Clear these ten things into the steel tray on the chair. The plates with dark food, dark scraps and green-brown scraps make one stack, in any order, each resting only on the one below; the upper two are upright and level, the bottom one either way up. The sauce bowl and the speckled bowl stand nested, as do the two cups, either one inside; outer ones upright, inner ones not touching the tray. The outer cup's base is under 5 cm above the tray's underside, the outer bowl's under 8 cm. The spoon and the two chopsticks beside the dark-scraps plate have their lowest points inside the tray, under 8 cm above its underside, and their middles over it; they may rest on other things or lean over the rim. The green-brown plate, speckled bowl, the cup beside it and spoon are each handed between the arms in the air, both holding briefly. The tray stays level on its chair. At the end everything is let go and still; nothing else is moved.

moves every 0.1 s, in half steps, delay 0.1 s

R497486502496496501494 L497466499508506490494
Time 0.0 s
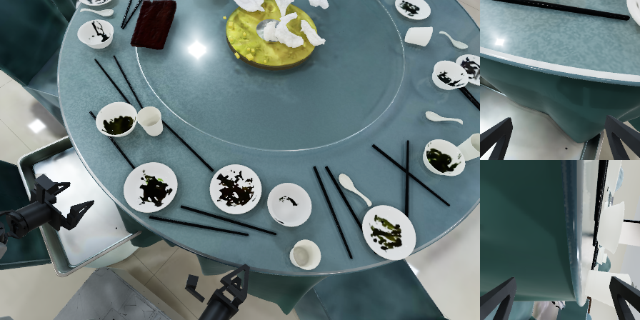C566 R510687254554535576520406529089e497649106 L398687305546561564581500442089e313670180

R489476505489490502494 L495434493512512479494
R486454512484484501484 L488396489523518470485
R490440517482480502488e544468511 L485382486529522468489
R490432524482478505481e539474517 L486382483535526473483
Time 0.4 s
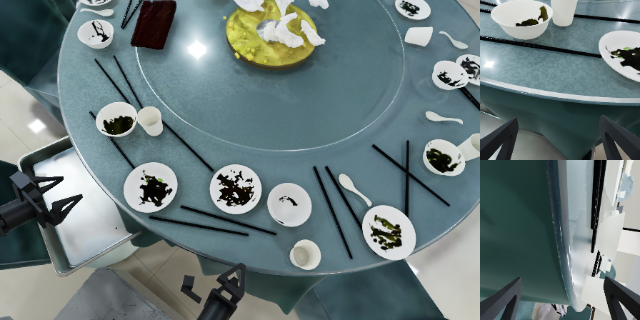C566 R508681255546547576520412542071e503644108 L398667305564539566573494432071e305666180

R485436525481480508488 L489388484537526479489
R472454526477478516482 L492404481542524491484
R487446533481478518489 L496414483548522496490
R496448539485482520485e528502548 L497438485554518509486e468480503
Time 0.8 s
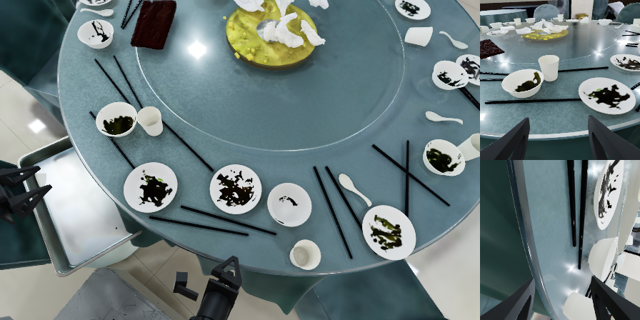C566 R502672259528563573522422559046e511640114 L396645303578511562561511421050e294660180

R494460538486486522491e518516551 L500456486560514520491e477484501
R489472537485486525489 L502476489558510528489
R484478537485486527494 L502488489555506535494
R493476536484486526492 L502498496552502544491e479492515
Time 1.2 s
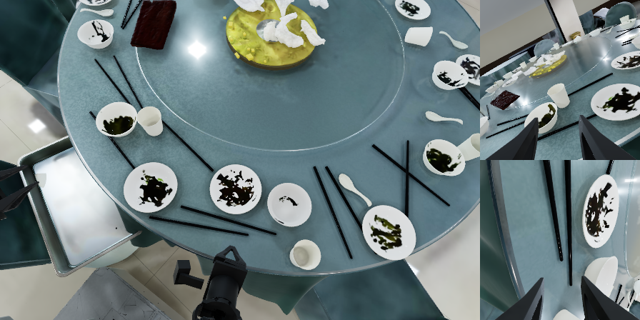C566 R501666265509575566528435570032e516641123 L396639301581501558548555432035e289657183

R495478535484486526500 L504500499549500546494e489500515
R495482535484486526495 L506502508540496550493
R492484535482484527500 L506502515536492556500
R491486533480484528500 L506506520528490558500
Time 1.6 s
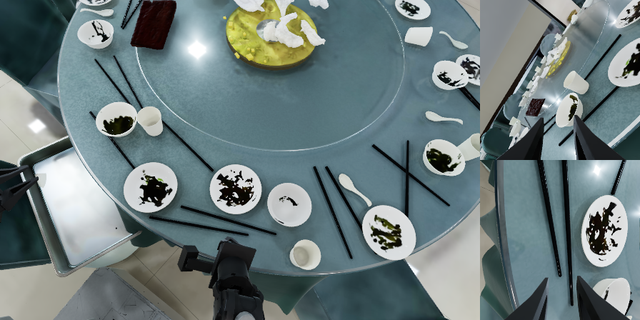C566 R499663269487583554531452582025e519644136 L396641303576513563522587455026e285657189

R494484533480484528500 L506510523521486559500e489520576
R494486533478482528500 L506508523514484549500e501528575
R493490532476480529500 L506500523509484538500
R489496534477480530500 L506502515505490528500
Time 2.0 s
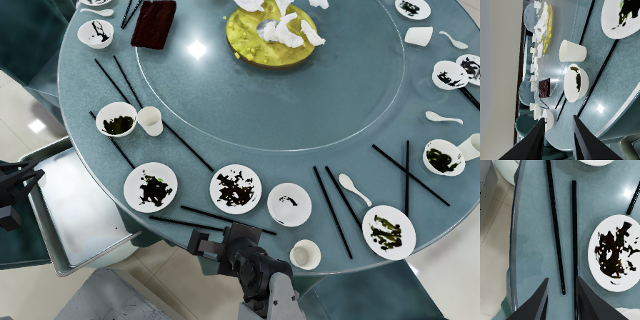C566 R498662273463586535527474593025e521646150 L396644308559533574492593465026e282660203

R489502534477482530500e516488579 L506498513505494521500
R486516529483486524500e518482558 L503498505504496509500
R490522521487490516500
R497518514493494507500
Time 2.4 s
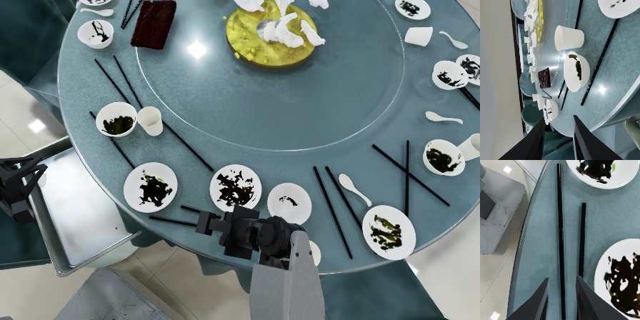C566 R495666277446582518520491598025e523645161 L397643310554535577485593468026e282662212

R497516509e515482507 L499504496
R491512504e514480500 L501502497
hold
R511492502
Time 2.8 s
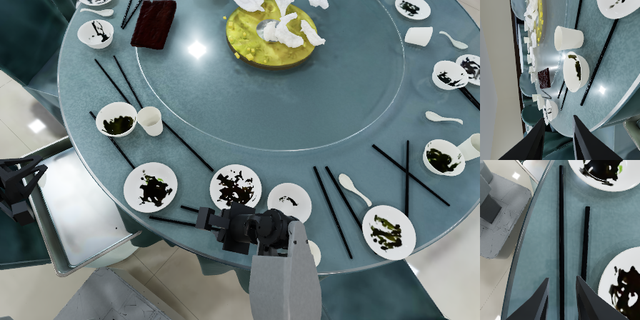C566 R493668279444581517519493598025e524643163 L396644310554536576484593468026e282662212

R504498502
hold
R497504499
hold
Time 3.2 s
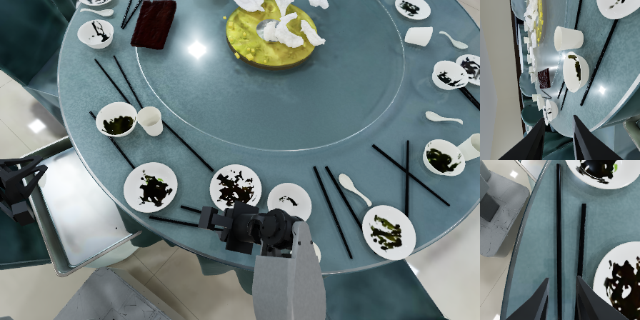C566 R494667279445581517519492598025e524643163 L397644310554536576484593468026e282662212

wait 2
R501514502495500496500
R503528501492500491500
R501544504488500489500
R497550507487500487500e514480524
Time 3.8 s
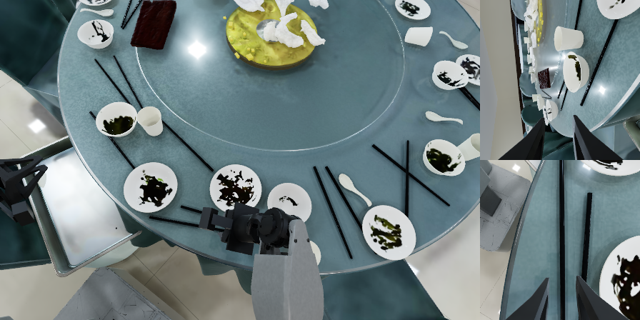C566 R495673278450585512518496598025e525642164 L397644310554536576484593468026e282662212

R492546510493500493500e514480517
R497530507
R506514508
R499520503
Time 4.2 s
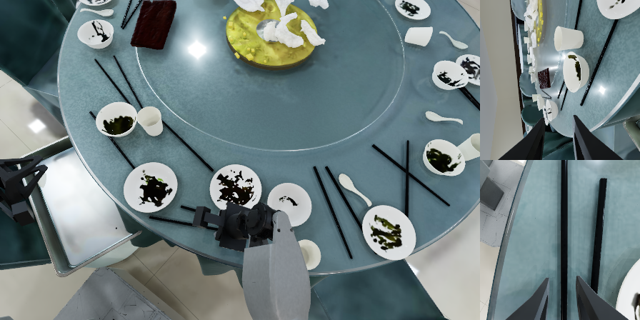C566 R493681280452587509518499598025e525641167 L397644310554536576484593468026e282662212

R496518501e507490500
R496518498e510486500
R501508497498498501475
R502504499500500500475
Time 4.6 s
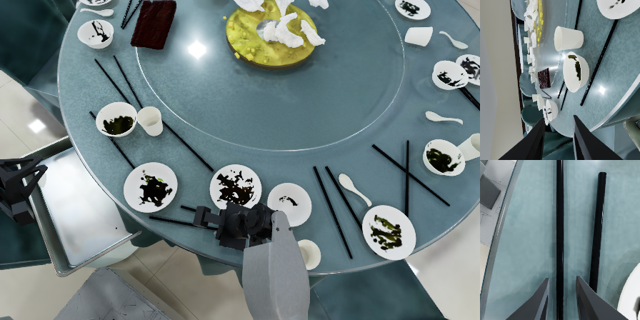C566 R492683280451587509517500599012e526640167 L397644310554536576484593468026e282662212

R501504502502502499488
R502506503502502499495
R501504502500502500495
R500504500499502498496
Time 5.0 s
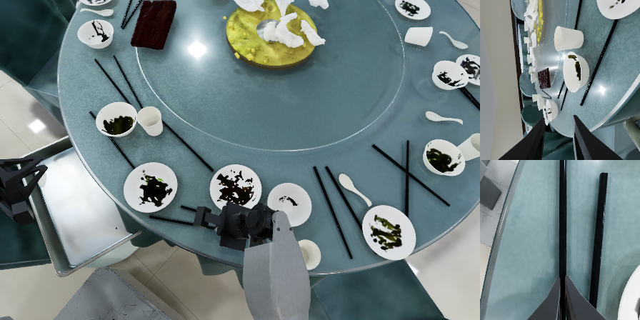C566 R492683280451587509517499598005e526639167 L397644310554536576484593468026e282662212

R500488500
R501470502
R502452499
R502440499
R504432502e524460503
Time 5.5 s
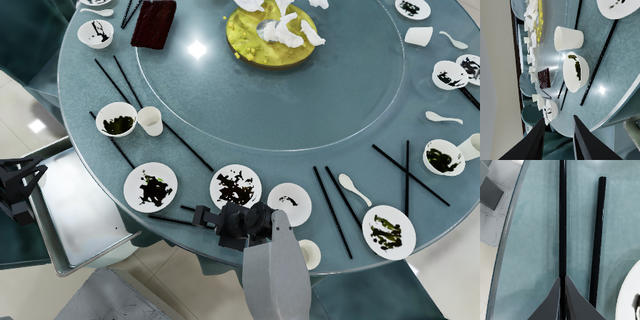C566 R492678280452587509518500598005e528637167 L397644310554536576484593468026e282662212

R504434502e527456503
R508456502
R507476503
R499492498
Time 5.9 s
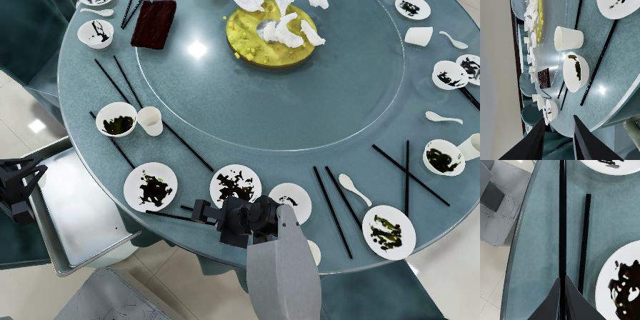C566 R494669281453588510519498598005e531632168 L397644310554536576484593468026e282662212

R497498495
R498496497
R498498497
hold
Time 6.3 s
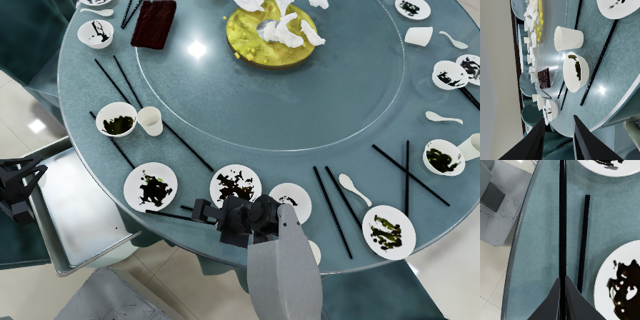C566 R493669280453588510518499598005e531632168 L397644310554536576484593468026e282662212

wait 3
R484486487495500511495
R468474471489502520496
R440468444478504535495
R416468424468506546495e503496462
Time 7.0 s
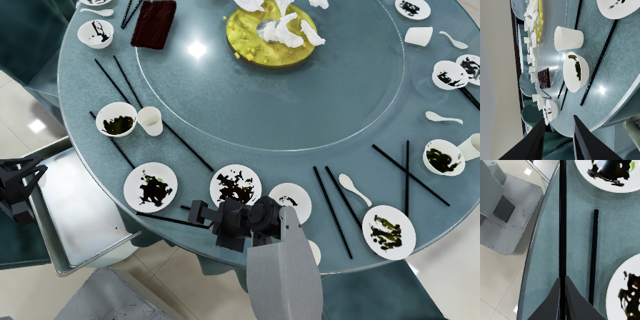C566 R486664275440580504519510598005e531633165 L397644310554536576484593468026e282662212

R391488429468510549495e496508462
R381504446471516542495
R374514468474518537495
R363522478476518536496
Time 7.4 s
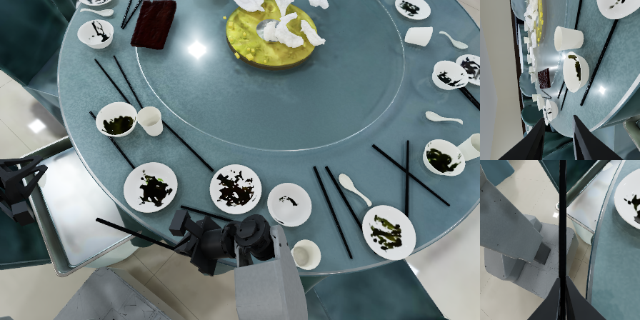C566 R465662263418558497523537590005e528637159 L397644310554536576484593468026e282662212

R363526492480518531496
R367528494480518528496
R372526501482518527495
R374526504484518526495
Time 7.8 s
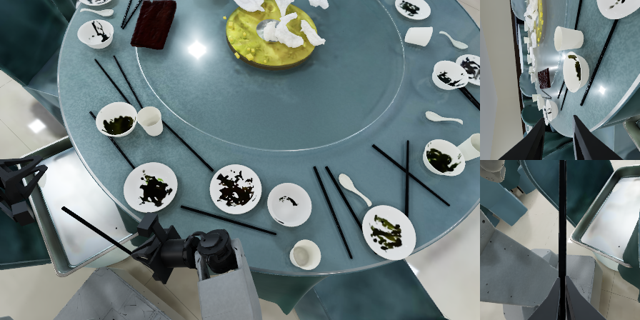C566 R440667263409541503527553580005e517651157 L397644310554536576484593468026e282662212

R371532506484518523495e427570497
R364536506483518521495e423568497
R368544509482518517496
R368546516484518516496
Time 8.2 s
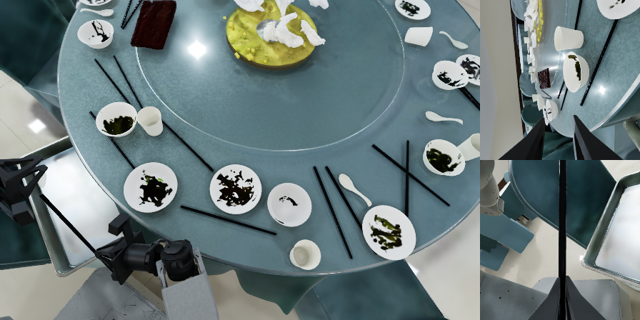C566 R416676265406531513531566569005e502664156 L397644310554536576484593468026e282662212

R368560516485516510495
R371570521483516504495e413550518
R383580524485512496495e431536530
R398582531488510489495
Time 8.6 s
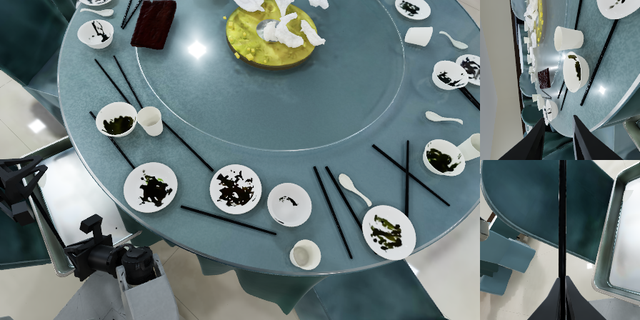C566 R390691267407531519536575556005e484676158 L397644310554536576484593468026e282662212

R420588546491510480495
R413596540490504475495e441522562
R414606530489500474496e453514573
R428608540491498470496
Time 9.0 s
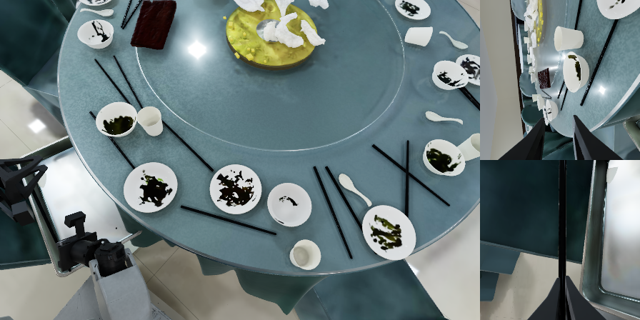C566 R374713272415549519551571548005e471681167 L397644310554536576484593468026e282662212

R448600555495502467495
R443598551494500470496
R439594535493498476495e447500575
R443592530495498479496e454496575
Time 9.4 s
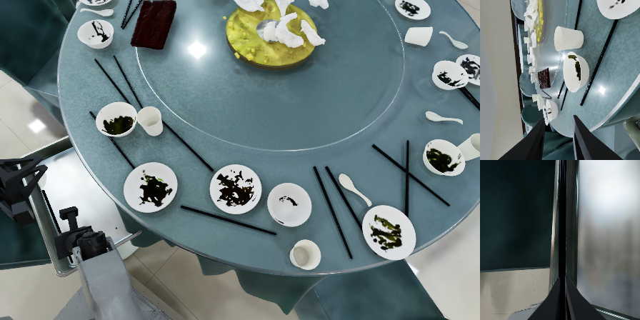C566 R364736280427567516566561544005e461682179 L397644310554536576484593468026e282662212

R473586528498500487496
R497582531501502494496
R502566518
R506560505
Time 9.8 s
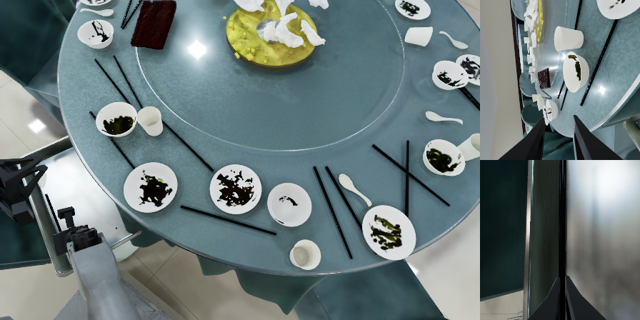C566 R361753283431571515569558543005e455682188 L397644310554536576484593468026e282662212

R499536506e503494522
R497524507e506492523
R497504517
R499494520
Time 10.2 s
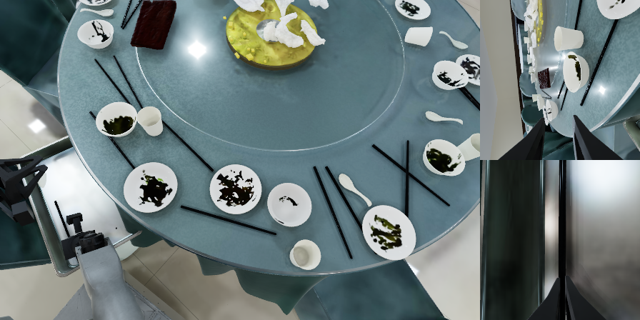C566 R361760282432572514569558543005e456681190 L397644310554536576484593468026e282662212

R499492513
R498496508
R497496507
R497496507
R498496504
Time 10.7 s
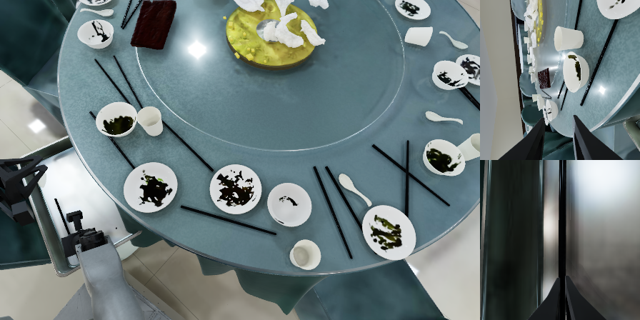C566 R361759283432571515569557543005e455681191 L397644310554536576484593468026e282662212

hold
hold
hold
R500500500500500500514
R501500502500500500512
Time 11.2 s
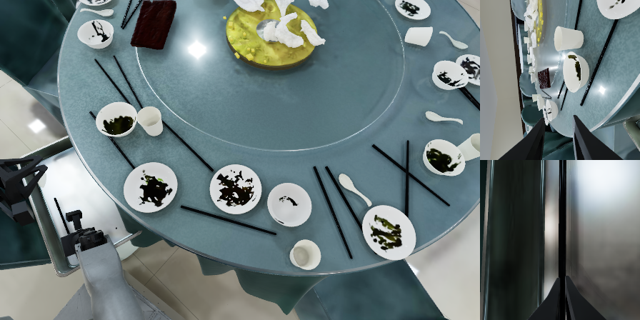C566 R361759283432571515569557544006e455681191 L397644310554536576484593468026e282662212

R500500500500500500510
hold
hold
hold
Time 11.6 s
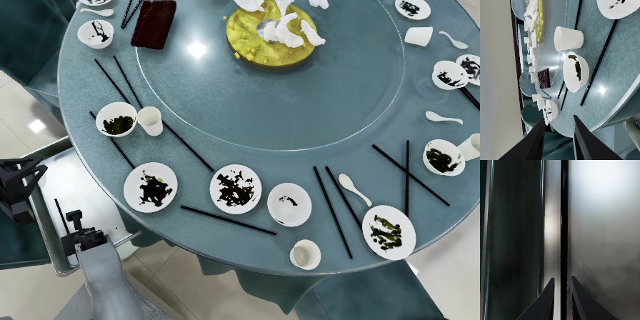C566 R361759283432571515569557544015e456681191 L397644310554536576484593468026e282662212

R508484497
R515468497
R519440496
R530428491
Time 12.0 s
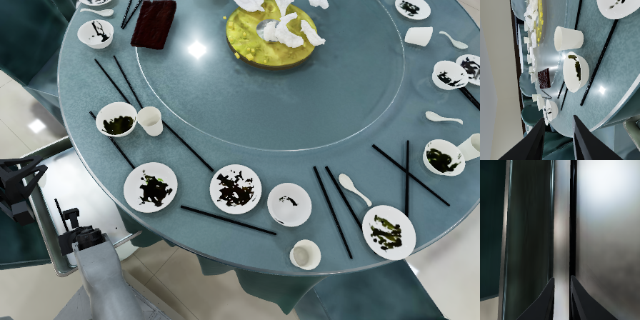C566 R361751284431571515569558544015e459681190 L397644310554536576484593468026e282662212

R537418484503498501500
R540412480507494503500e579482484
R551416472512488504500e605470493
R570418471517484503500
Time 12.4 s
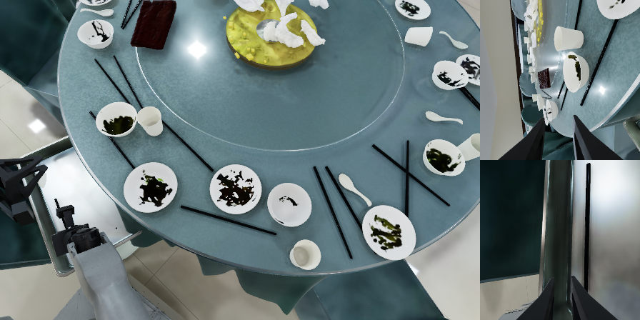C566 R365733279428568514564558550015e471678186 L397644310554536576484593468026e282662212

R587420482522484504500
R585424475522482504500
R579426467522480507500e618436492
R578424466522480507500e617430490
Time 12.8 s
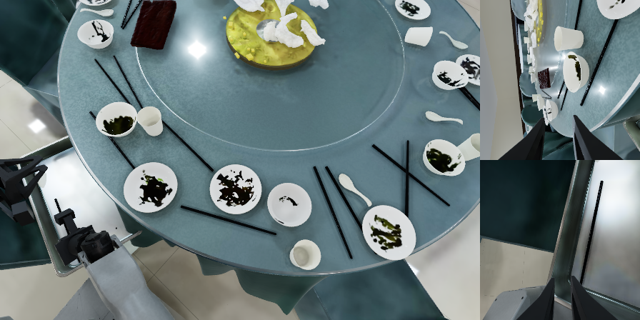C566 R379716275422561515554552566015e491669184 L397644310554536576484593468026e282662212

R588418469523480506500
R594416474526480506500
R597420475525480505500
R596424473524480503500
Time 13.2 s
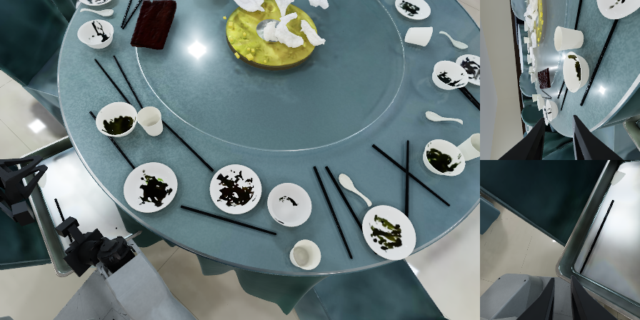C566 R394699268416553512538542582015e510655181 L397644310554536576484593468026e282662212

R601422477524482503500
R607422482524484500500
R620424491523486494505
R626422500522488492505e557428449
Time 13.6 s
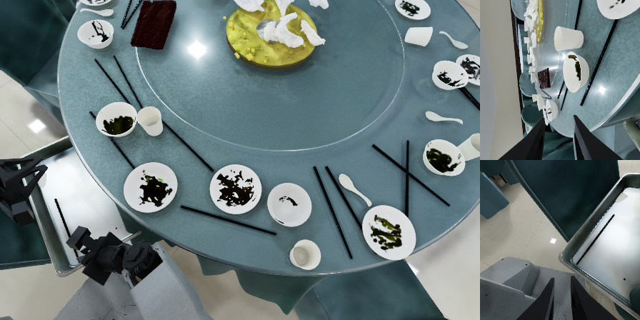C566 R412683263414550508525529592017e524641174 L397644310554536576484593468026e282662212

R634428515521492488500e546434451
R633440517518494488500
R634454522515498483500
R637456537512502479500
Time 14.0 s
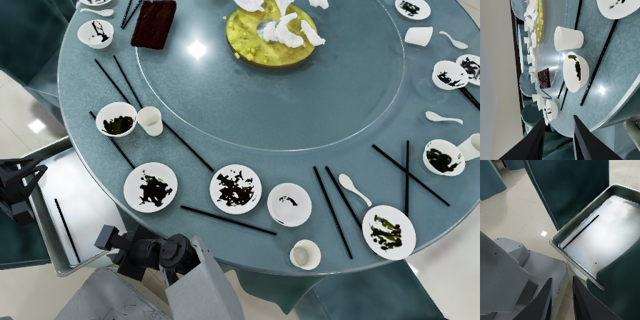C566 R436669265417555508520515597019e533628167 L397644310554536576484593468026e282662212

R643460545513504477500
R642462543512504475500
R641468539509506474500e516462484
R643470538506506474500e512468489
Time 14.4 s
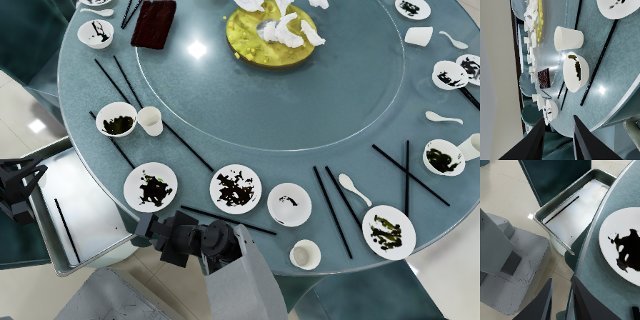C566 R463661274428567515523503597019e538618164 L397644310554536576484593468026e282662212

R644480532502506472505
R643492525498504470505
R641496525497506468500
R640502523496506466500
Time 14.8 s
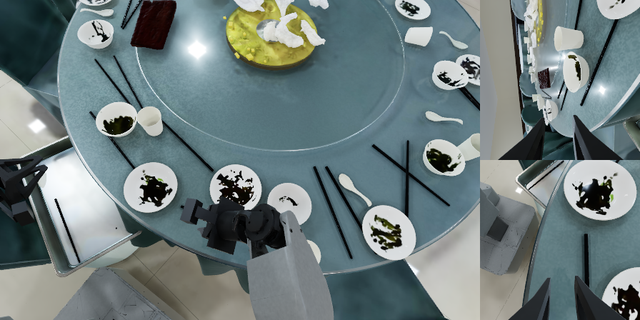C566 R491659280444581517526498597023e540612164 L397644310554536576484593468026e282662212

R609516515496506473500
R583522511498504480500e499502506
R549528505498502487500e496512505
R524538500495502493500
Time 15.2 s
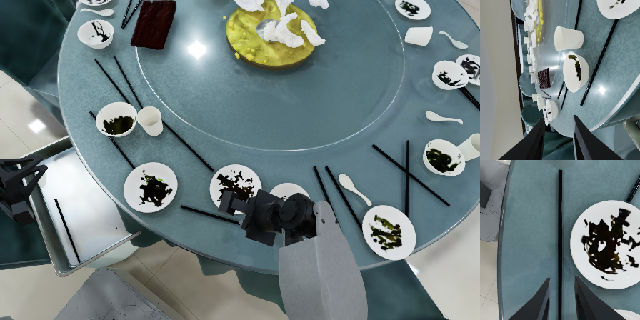C566 R511661283459589518528494596023e541609165 L397644310554536576484593468026e282662212

R504536499
R496530501
R497516499
R501508497
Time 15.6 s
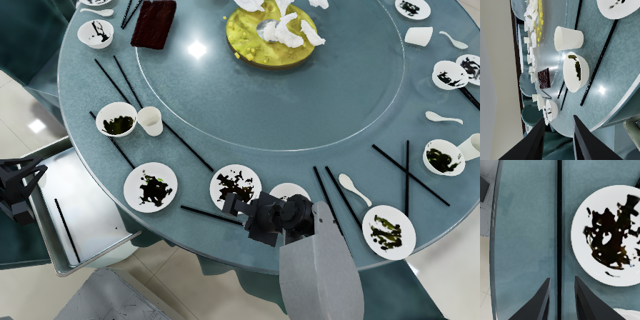C566 R510667283459590516528496596023e540611166 L397644310554536576484593468026e282662212

R501504497
R499504498
R502504499
R502504499
R501504497
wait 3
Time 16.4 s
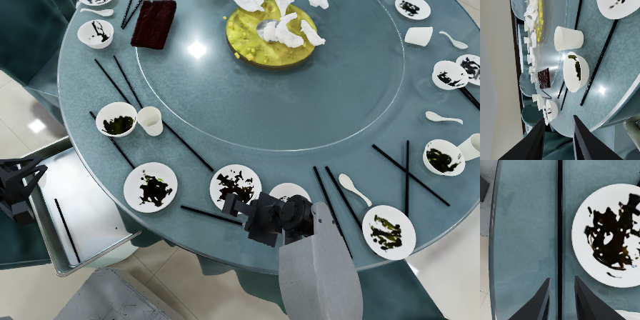C566 R510667283459590516528496596023e540611166 L397644310554536576484593468026e282662212

hold
R498514501498500497500
R494528502495500496500
R488546504493500497500
R482558505492500498500
R483554504
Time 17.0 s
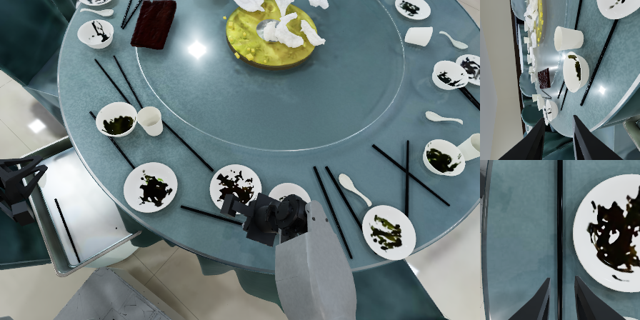C566 R510675283462592513528498596023e539613168 L397644310554536576484593468026e282662212

R486544505
R491532504
R495524503
R494518502
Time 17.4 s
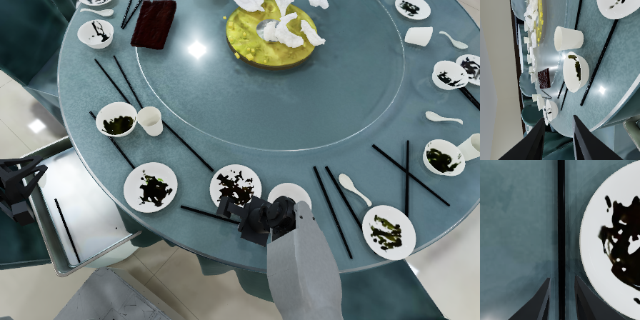C566 R508682284462592512529500596023e538616170 L397644310554536576484593468026e282662212

R496514501
R497510499500498500477
R498504501500498500477
R499504503500500500489
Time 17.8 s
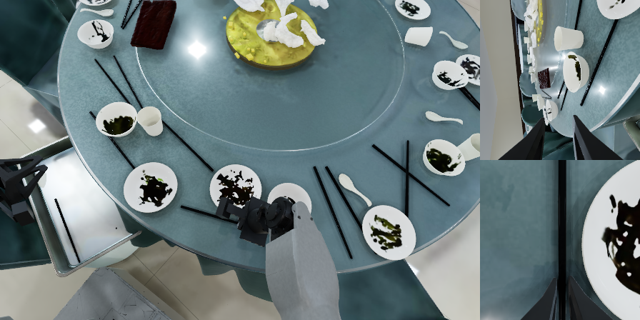C566 R508683283461592511528500596005e538617170 L397644310554536576484593468026e282662212

R499504503502500499495
R499504503502500499495
R499502503502500499495
R499486503
R499470503
R501452502
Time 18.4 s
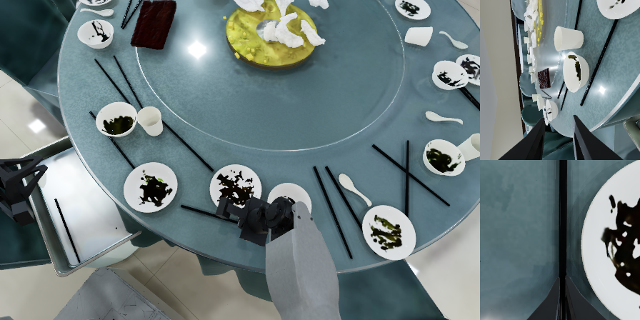C566 R507683284462592512528499596005e538616171 L397644310554536576484593468026e282662212

R500438500
R504428502e505486494
R509430499e504486492
R505460497
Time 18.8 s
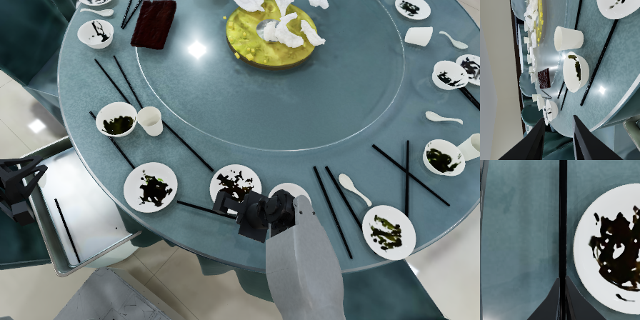C566 R507670286462592514528497596005e539614171 L397644310554536576484593468026e282662212

R500490490
R500500490
R500496493
R500496493
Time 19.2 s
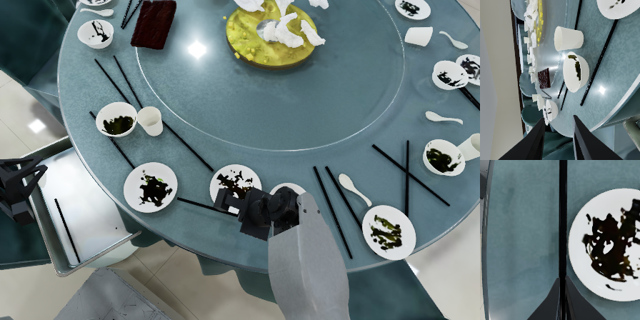C566 R507669285462592512528498596005e539613170 L397644310554536576484593468026e282662212

R501496494
R501496497
hold
hold
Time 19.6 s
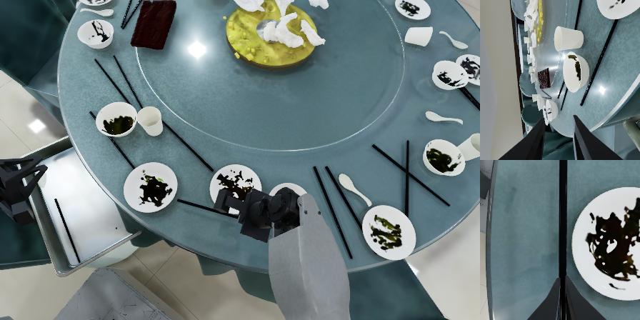C566 R507669284462592512528499596005e539613170 L397644310554536576484593468026e282662212

hold
R479484495497504507495
R459470487496508512495
R421456474495516521495
R392452463492522527495
R372468455489520534495
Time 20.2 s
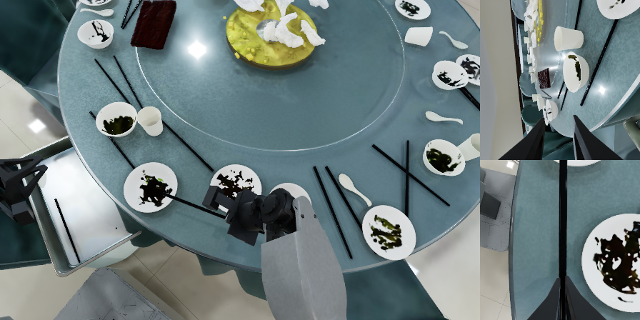C566 R493659280451586514538507592005e539614167 L397644310554536576484593468026e282662212

R364484458488518535495
R364510460488516535495
R362524466489514534495e470572484
R364536472488510532495e463580492
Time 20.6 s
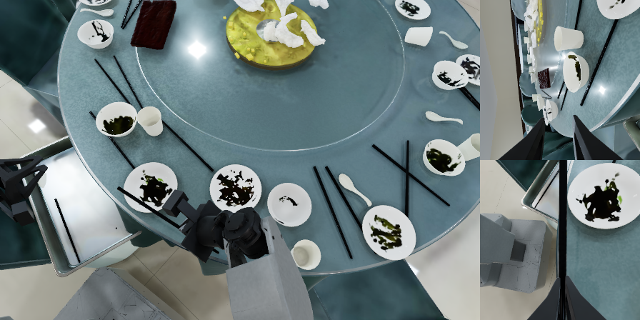C566 R468657273434573516546523586005e536622162 L397644310554536576484593468026e282662212

R356542478488510535495
R346550477489508537495
R342556475489508537495
R342564478489508537495
